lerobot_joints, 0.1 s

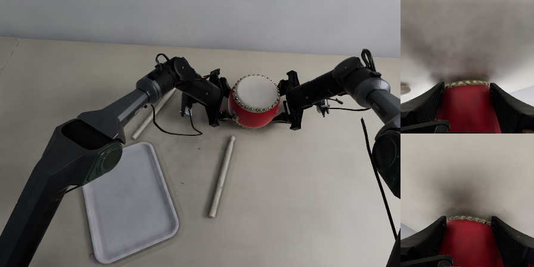R joints 0 141 -106 38 59 64, 503 -202 25, 15 53 -83, -98 -3 -19, 68. L joints -25 156 -133 -46 53 -94, 498 -72 23, 13 -67 -73, 99 5 13, 70. Camera 82 -23 619, 47 4 -88, 9 -100 0
{"right_j1.pos": 0.2, "right_j2.pos": 140.5, "right_j3.pos": -106.2, "right_j4.pos": 38.3, "right_j5.pos": 59.3, "right_j6.pos": 63.8, "right_grip.pos": 72, "left_j1.pos": -25.4, "left_j2.pos": 155.8, "left_j3.pos": -133.5, "left_j4.pos": -45.7, "left_j5.pos": 53.2, "left_j6.pos": -93.7, "left_grip.pos": 74}

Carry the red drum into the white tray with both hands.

{"right_j1.pos": 0.0, "right_j2.pos": 140.8, "right_j3.pos": -107.4, "right_j4.pos": 38.9, "right_j5.pos": 61.3, "right_j6.pos": 63.7, "right_grip.pos": 71, "left_j1.pos": -25.9, "left_j2.pos": 154.5, "left_j3.pos": -132.1, "left_j4.pos": -46.7, "left_j5.pos": 52.5, "left_j6.pos": -93.0, "left_grip.pos": 73}
